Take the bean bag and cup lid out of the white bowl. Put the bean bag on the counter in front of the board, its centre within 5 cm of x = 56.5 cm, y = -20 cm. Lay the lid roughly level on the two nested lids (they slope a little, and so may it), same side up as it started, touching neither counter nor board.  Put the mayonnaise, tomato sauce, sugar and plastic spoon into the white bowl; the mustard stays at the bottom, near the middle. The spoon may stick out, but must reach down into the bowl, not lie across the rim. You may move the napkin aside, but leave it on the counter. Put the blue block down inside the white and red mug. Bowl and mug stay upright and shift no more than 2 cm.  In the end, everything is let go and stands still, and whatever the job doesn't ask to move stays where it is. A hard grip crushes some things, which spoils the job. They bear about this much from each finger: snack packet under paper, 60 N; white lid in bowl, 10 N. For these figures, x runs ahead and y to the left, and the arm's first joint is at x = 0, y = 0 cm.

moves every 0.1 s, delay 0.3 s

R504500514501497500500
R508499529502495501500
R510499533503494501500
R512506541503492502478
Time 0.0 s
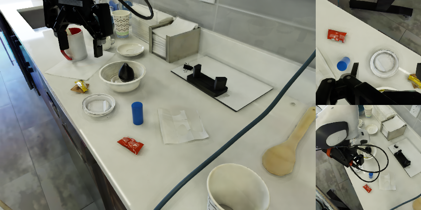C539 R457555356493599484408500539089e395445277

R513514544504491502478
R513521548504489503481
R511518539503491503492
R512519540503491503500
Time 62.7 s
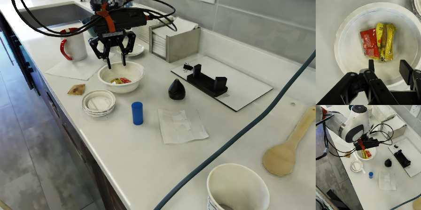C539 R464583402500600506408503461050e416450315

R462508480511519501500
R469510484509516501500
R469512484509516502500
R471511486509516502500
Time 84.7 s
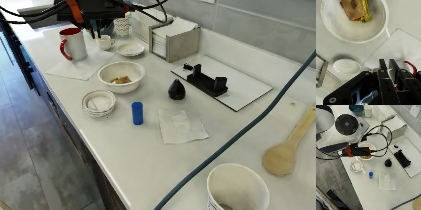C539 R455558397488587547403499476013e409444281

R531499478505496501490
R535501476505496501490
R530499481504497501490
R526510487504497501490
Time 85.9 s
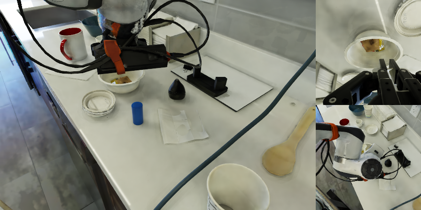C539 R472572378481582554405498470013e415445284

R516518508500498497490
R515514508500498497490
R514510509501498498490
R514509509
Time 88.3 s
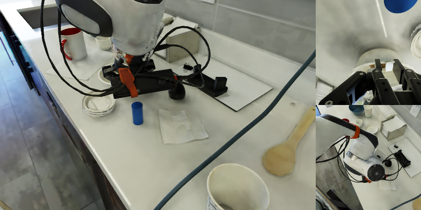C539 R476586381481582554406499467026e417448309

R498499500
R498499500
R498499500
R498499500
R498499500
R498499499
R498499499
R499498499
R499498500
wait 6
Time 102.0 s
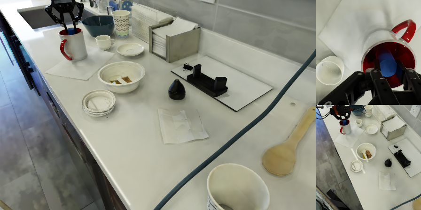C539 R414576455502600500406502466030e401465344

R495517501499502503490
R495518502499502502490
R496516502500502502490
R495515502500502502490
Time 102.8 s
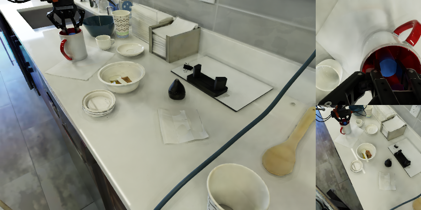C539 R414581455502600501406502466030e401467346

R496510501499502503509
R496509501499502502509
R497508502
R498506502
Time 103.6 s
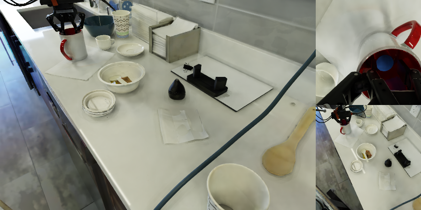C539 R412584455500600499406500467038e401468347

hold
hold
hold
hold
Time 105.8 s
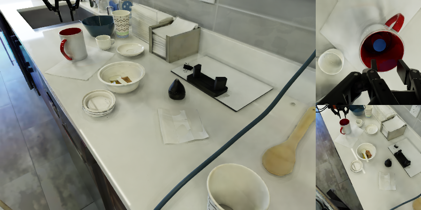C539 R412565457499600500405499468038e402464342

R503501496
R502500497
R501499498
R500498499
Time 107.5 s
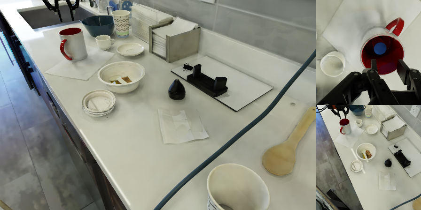C539 R412565455500600499405500468038e401463341

hold
hold
hold
hold
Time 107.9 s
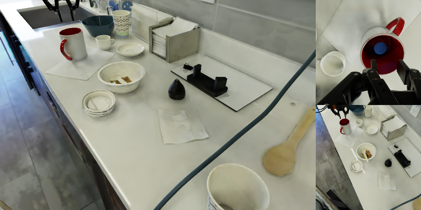C539 R412565455500600500405500468038e401463341

hold
hold
hold
hold
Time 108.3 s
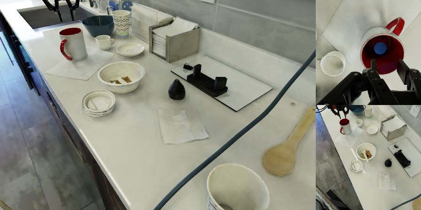C539 R412565455500600500405500467038e401463341

hold
hold
hold
hold
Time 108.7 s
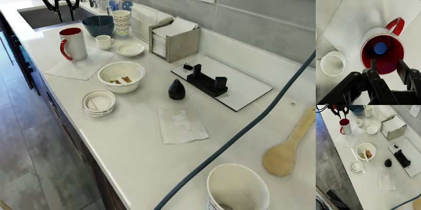C539 R412565455500600500405500467038e401463341

done
